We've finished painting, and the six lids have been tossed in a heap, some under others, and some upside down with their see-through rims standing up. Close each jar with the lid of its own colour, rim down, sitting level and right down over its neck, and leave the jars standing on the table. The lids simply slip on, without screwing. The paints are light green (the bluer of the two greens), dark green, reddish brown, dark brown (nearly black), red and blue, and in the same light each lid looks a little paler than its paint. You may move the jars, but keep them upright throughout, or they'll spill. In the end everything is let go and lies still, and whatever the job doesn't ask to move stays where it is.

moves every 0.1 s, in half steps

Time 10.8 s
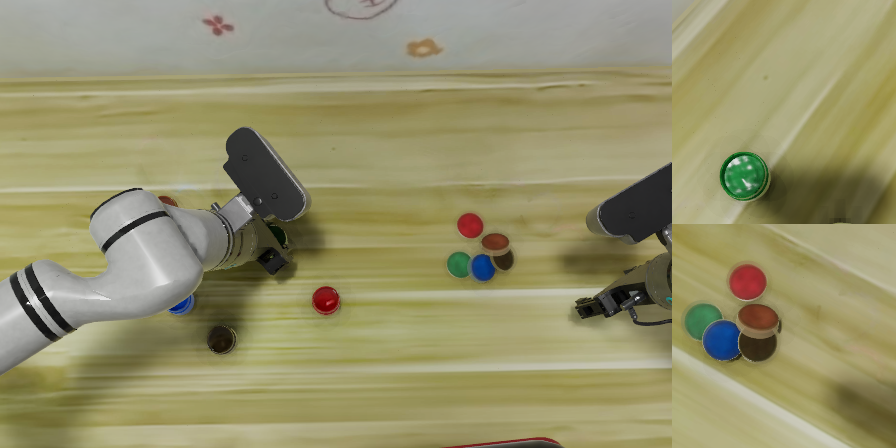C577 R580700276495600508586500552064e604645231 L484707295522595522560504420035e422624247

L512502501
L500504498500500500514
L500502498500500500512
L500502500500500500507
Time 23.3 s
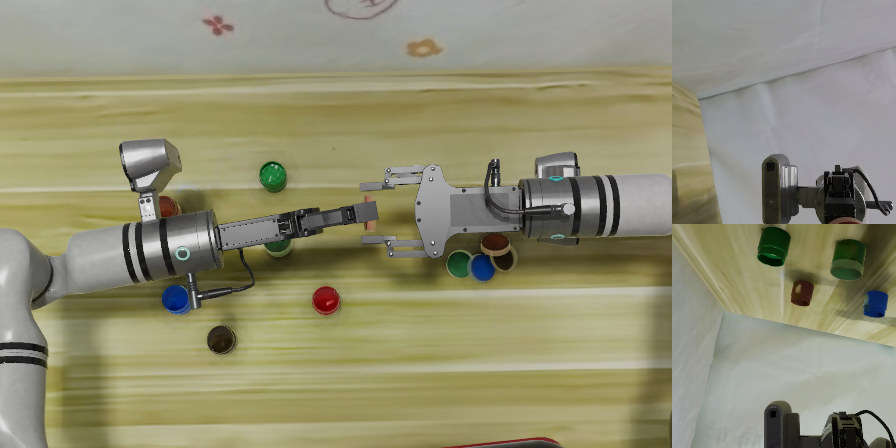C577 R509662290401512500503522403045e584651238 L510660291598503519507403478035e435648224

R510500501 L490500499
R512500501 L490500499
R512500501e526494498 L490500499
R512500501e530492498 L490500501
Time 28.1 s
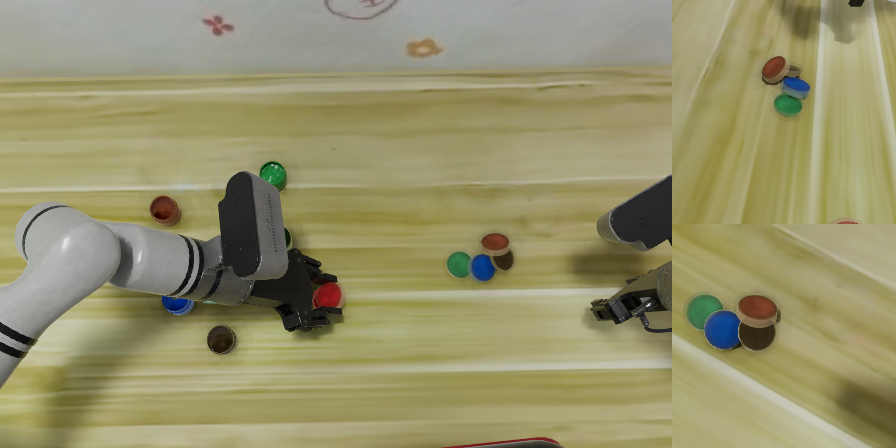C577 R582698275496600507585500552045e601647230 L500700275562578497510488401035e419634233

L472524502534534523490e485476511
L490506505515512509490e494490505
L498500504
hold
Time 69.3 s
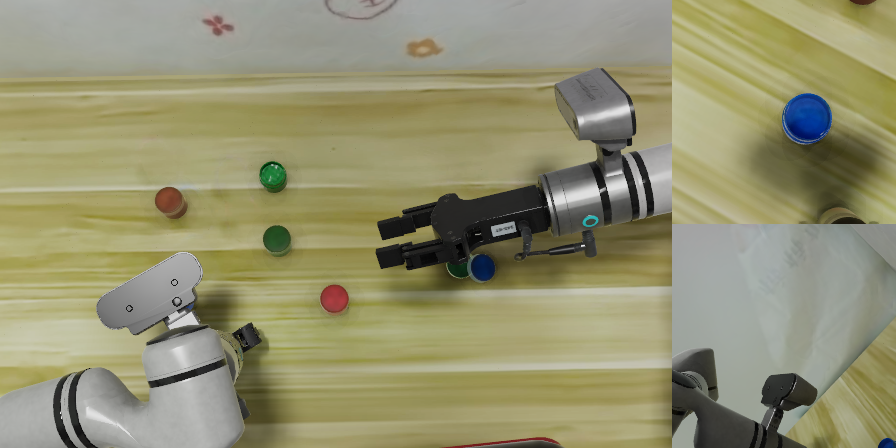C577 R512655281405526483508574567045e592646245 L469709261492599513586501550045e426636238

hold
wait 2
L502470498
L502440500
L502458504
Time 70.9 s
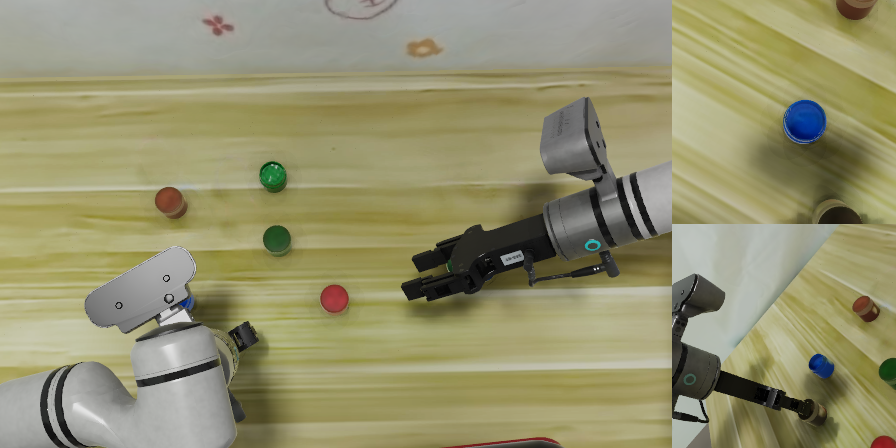C577 R524676276422559481534566567045e595645243 L469701261492599512586501551046e427635240

R611612489503508432500e519498484
R629598498508514430500e522498482
R638578505509518433500e522498482
R639556513511520437500e519496484
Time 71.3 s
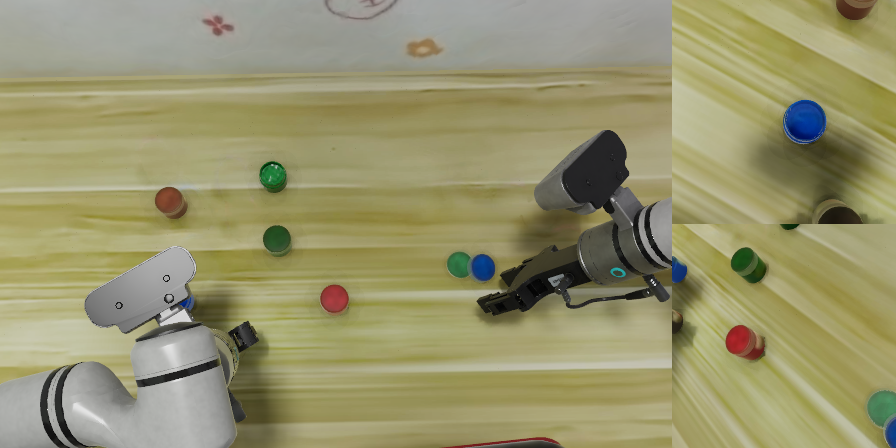C577 R550695276458591492568537564045e599645239 L469701261492599512586501550046e427635240

R635536517513522441500e517496485
R619516520516522451500e515496485
R597502518515518461500e513498487
R573498512512516471500e511498491
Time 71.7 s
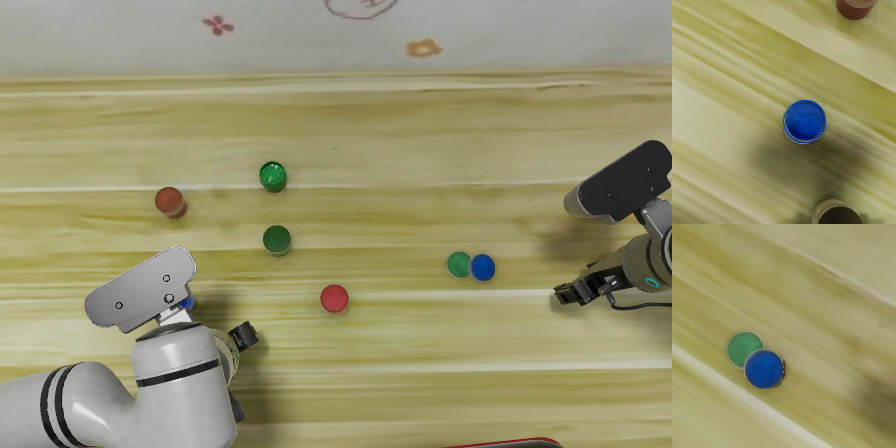C577 R573698279490599505584506554045e602644237 L469701261492599512586501550046e427635240

R544496508507510485500e507498493
R518498501502504494500e502500498
R504500500
hold
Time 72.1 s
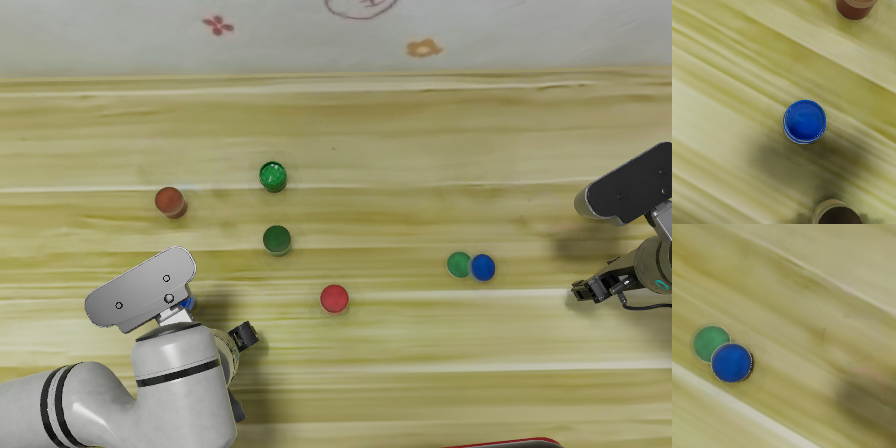C577 R577698280495600507585500552045e602644236 L469701261492599512586501550046e427635240

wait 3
R494504500500498502500e500502496
R476514496499490510500e499506486
R450526492500482522500e499510468
R429534488503480534500e496516450
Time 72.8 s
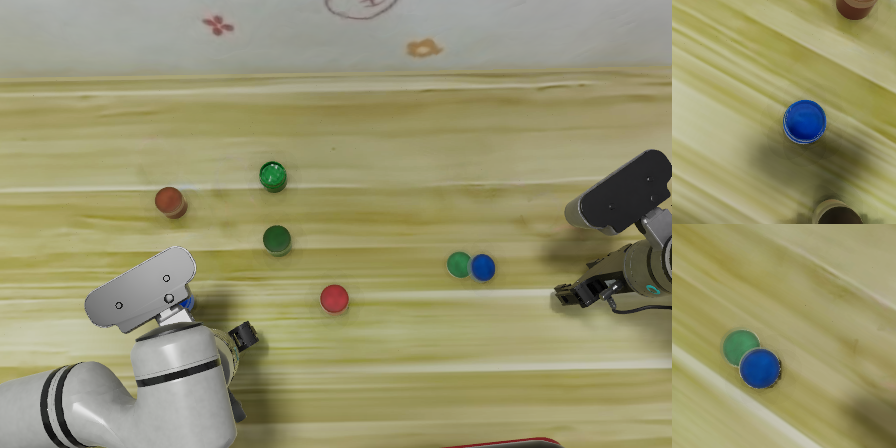C577 R570701279484598508579508560045e602646232 L469701261492599512586501550046e427635240

R415536489509480541500e493518437
R410530495513484543500e492516431
R415520503519490544500e488514431
R428510516523498542500e484510428
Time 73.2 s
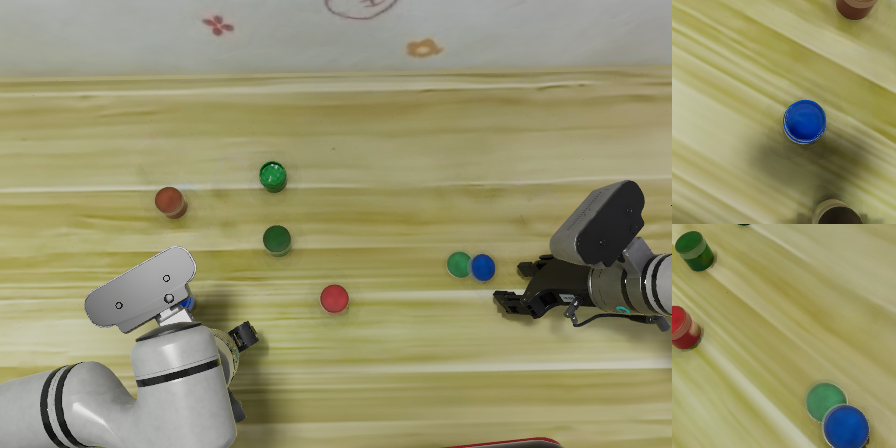C577 R553707280454587516566522572045e600649218 L469701261492599512586501550046e427635240

R446504524525504536500e479508432
R465500531526510528500e479504438
R483498531522514522500e480502448
R498498526519514514500e485500461
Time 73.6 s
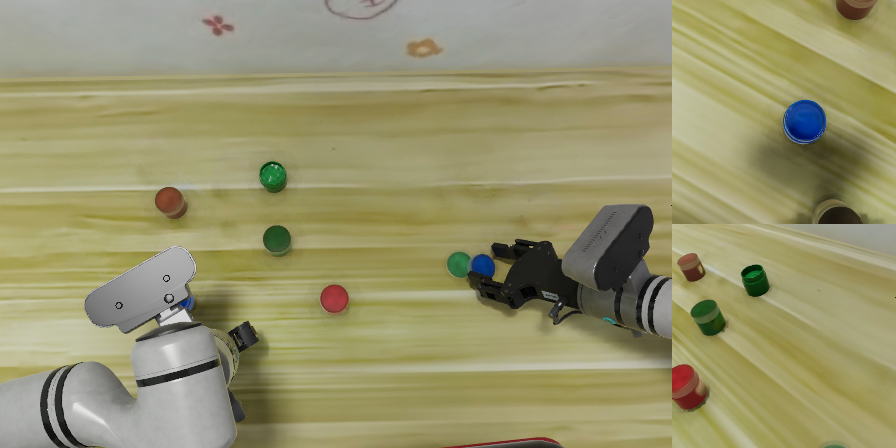C577 R547707286441573534566521572045e597649207 L469701261492599512586501550046e427635240

R501500514509510509500e490500475
R500500504504504504500e495500492
hold
hold
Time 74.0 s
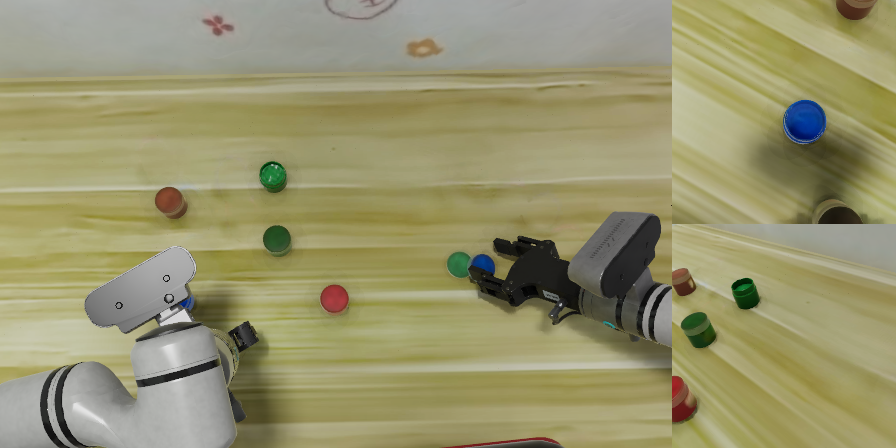C577 R547707287440571537568520571045e596649204 L469701261492599512586501550046e427635240

hold
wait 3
R498508498
R496516498
R496518496
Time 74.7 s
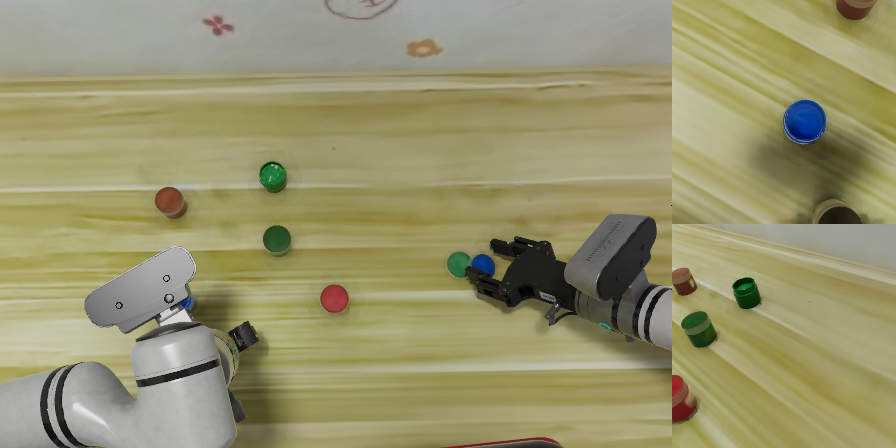C577 R547708287440570538568520571045e595649204 L469701261492599512586501550046e427635240

R498516496e514494501
R500516496e520492502
R506514498
R504510498
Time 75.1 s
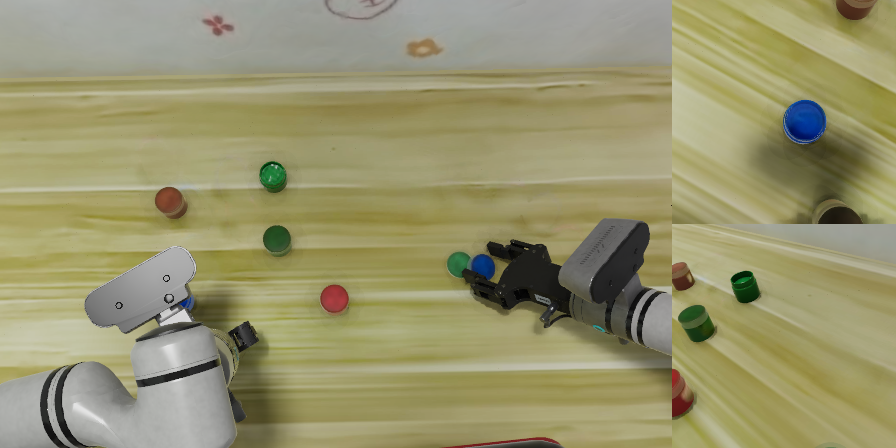C577 R546711287440570538568520571045e597649203 L469701261492599512586501550046e427635240

R500508498
R500506498498500500493
R500502498498500500493e510496503
R500502500500500500486e510496503
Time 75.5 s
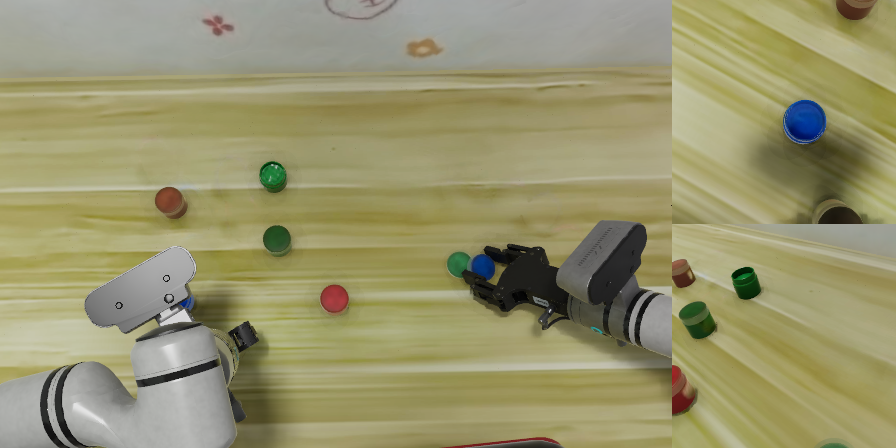C577 R546712286440570537568521570040e597649203 L469701261492599512586501550046e427635240

R502502502500500498486
R502500500500498500487
R502502498500498500489
R502502498498500500493
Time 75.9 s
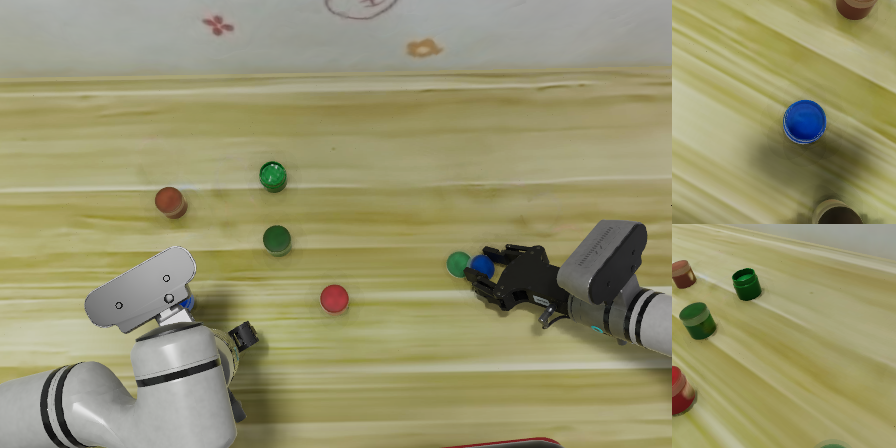C577 R546712286439570537568521571034e598648203 L469701261492599512586501550046e427635240

R502502500500500498493
R502498500500500498493
R502494500
R502484498
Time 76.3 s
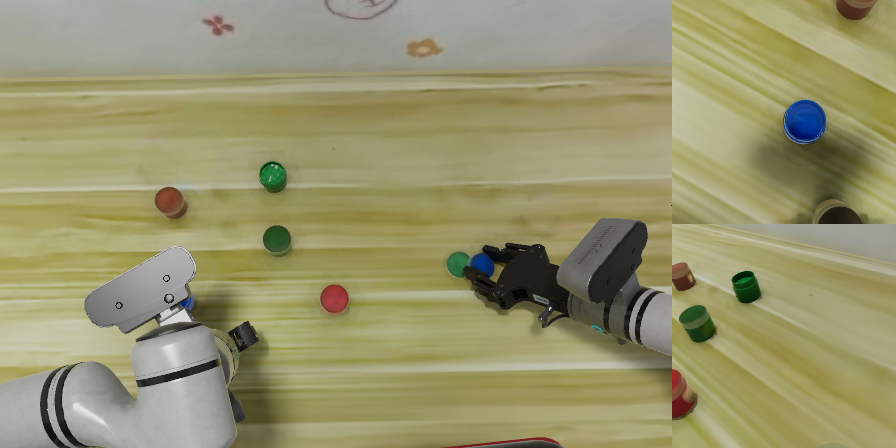C577 R545710287439570538568521571034e598648203 L469701261492599512586501550046e427635240

R502476498
R504474498
R504482498
R504494498e514494503
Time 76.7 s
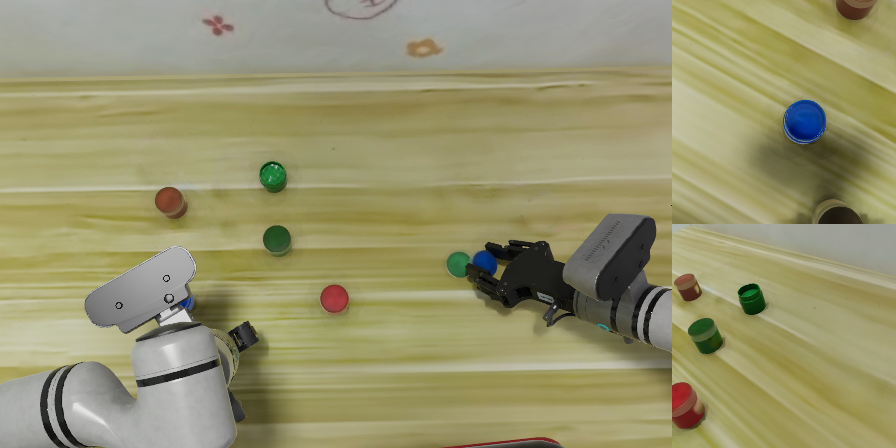C577 R546706287440570538568521571034e600647203 L469701261492599512586501550046e427635240

R504500498e512494503
hold
hold
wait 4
L494502500e492498495
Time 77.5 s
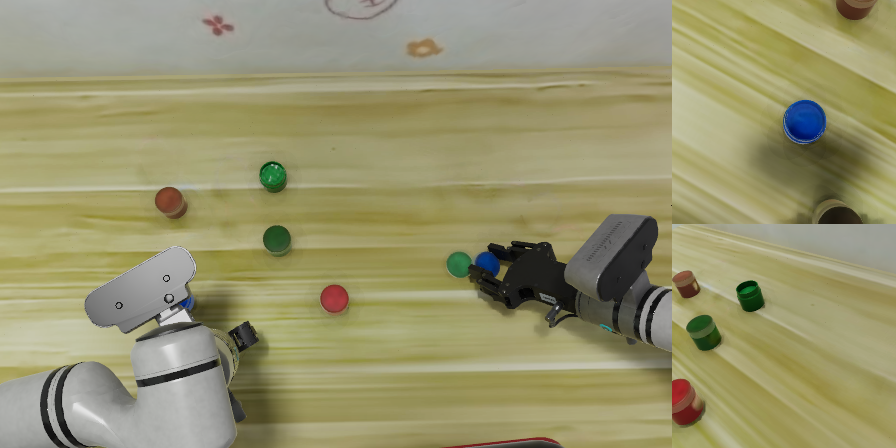C577 R546706286440571537568520571034e601647203 L469701261492599513586501550046e425635239

L474504500496498498500e471492482
L448508500494496496500e443484461
L420510498495492494500e422474442
L398508492494492496500e412462423
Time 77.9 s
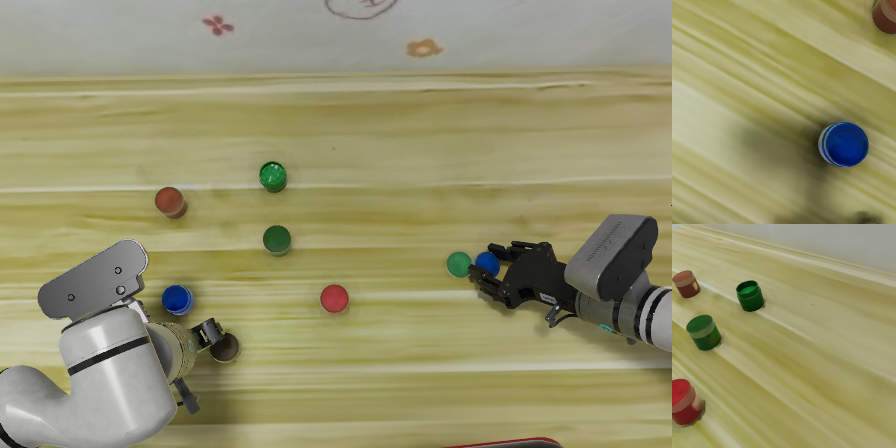C577 R546706286440571537568520571034e601647203 L457703261496599509586499551046e415630231

L381500488498492498500e413448411
L373492484e420436401
L371484478502498504500e434428402
L380480476504500506500e449424410
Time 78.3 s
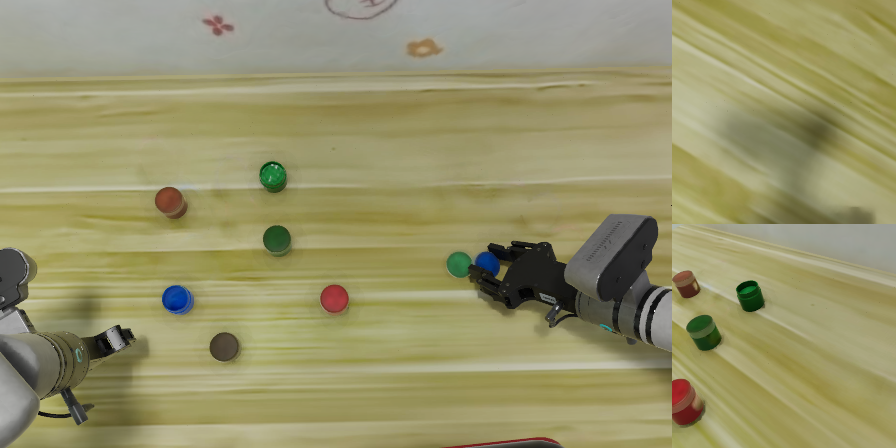C577 R546706286440571537568520571034e601647203 L433700259496599511586498551046e400618213

L396476476504500506500e464428423
L420478477504500506500e479442442
L453486484e489464467
L483496493e497486488
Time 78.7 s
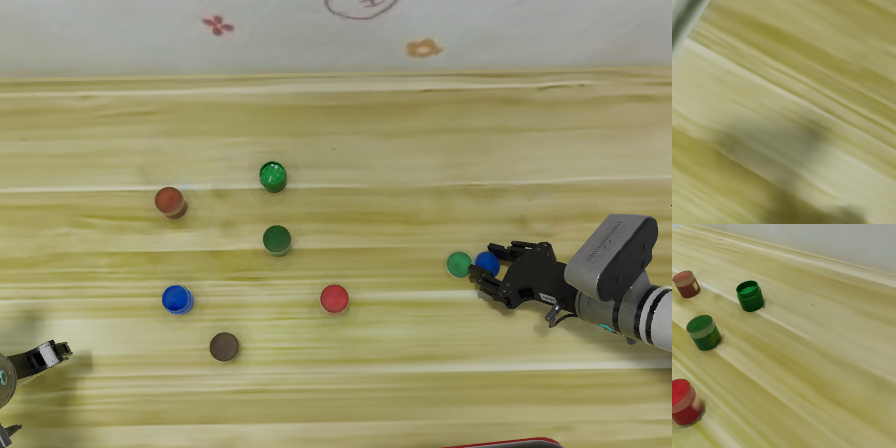C577 R546706286440571537568520571034e601647203 L420696255492599513586500551046e395608203

L496500498
hold
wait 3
R492498503500498502490e502500506
R463492513504492506490e500504520
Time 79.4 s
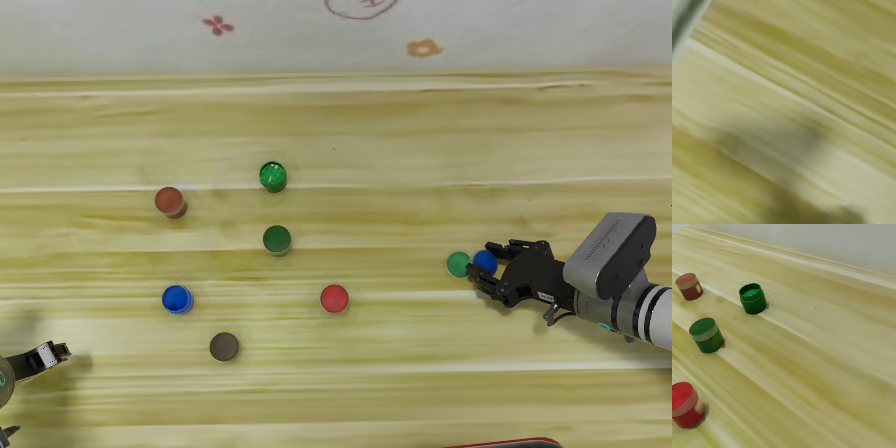C577 R544705287439570537567521572034e601647205 L419696255492599513586500551046e395607202

R424484522507486513490e499508538
R390476525509482517490e495510556
R362468523511476519490e490512573
R342462515510472521490e483510587
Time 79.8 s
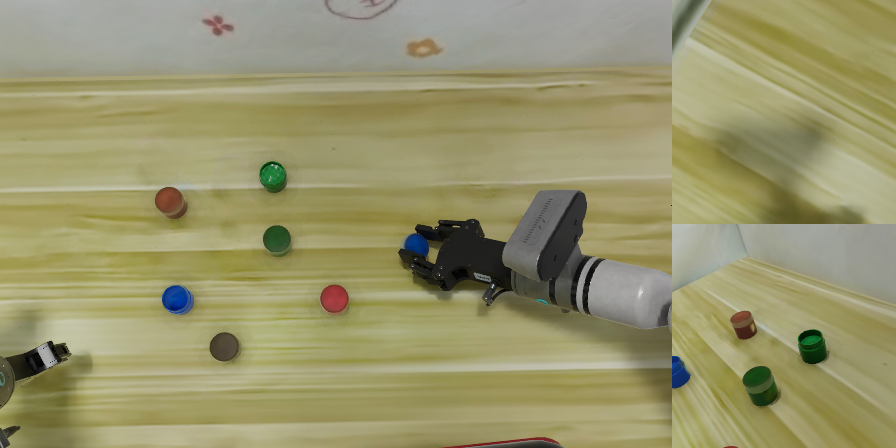C577 R520700291426560531552523582034e600649217 L419696255492599513586500551046e395607202

R331460502511468519490e476506598
R331464486511466515490e470498604
R338472473509466511490e461492605
R353482462509466507490e454484603
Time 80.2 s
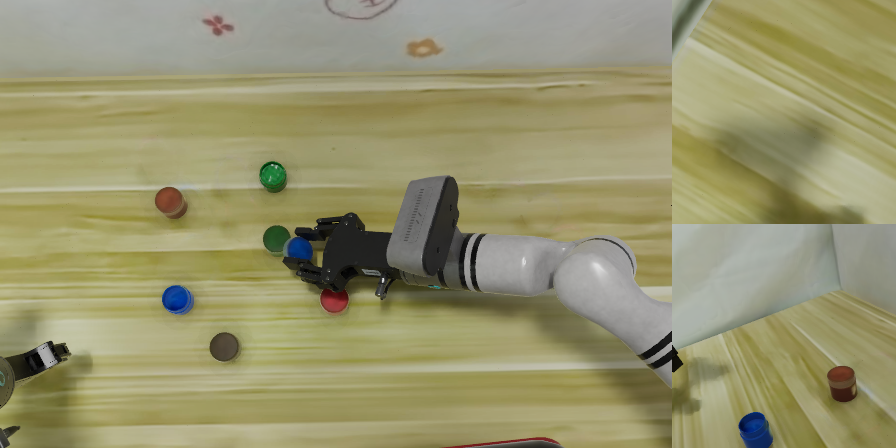C577 R486695287415550514529522593034e593648238 L419696255492599513586500551046e395607202

R369492455512468503490e448478596
R389504455514470497490e445472586
R409512461517474493490e442468576
R428514468519478493490e445466564
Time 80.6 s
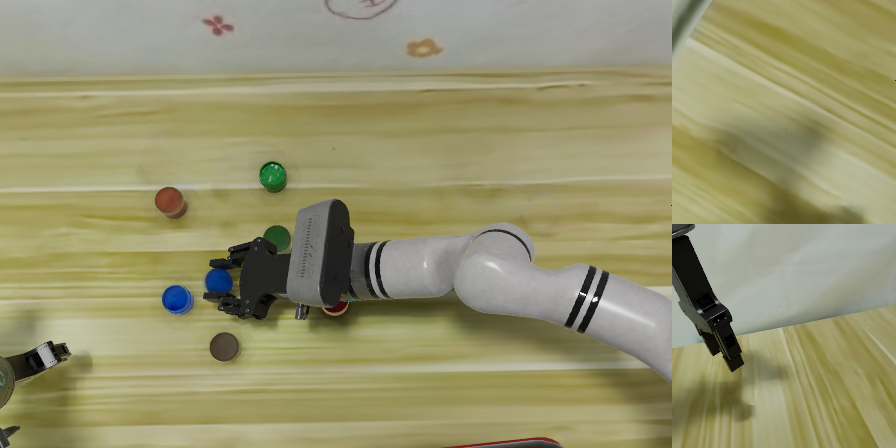C577 R465697278415552502509512599034e583642255 L419696255492599513586500551046e395607202

R446516478519480493490e450468552
R461516489517484493490e455472538
R472512494512490495490e466478527
R482508497508494497490e479486514
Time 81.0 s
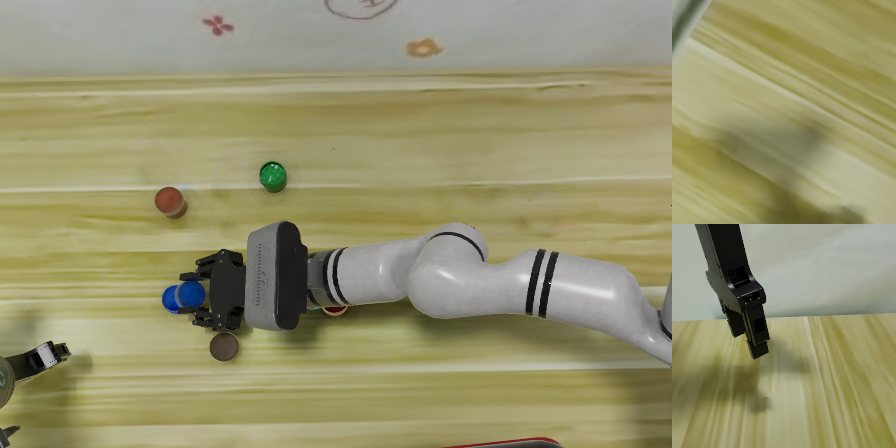C577 R458700275417555499500501600034e575637262 L419696255492599513586500551046e395607202

R492502499e490496505
hold
hold
hold
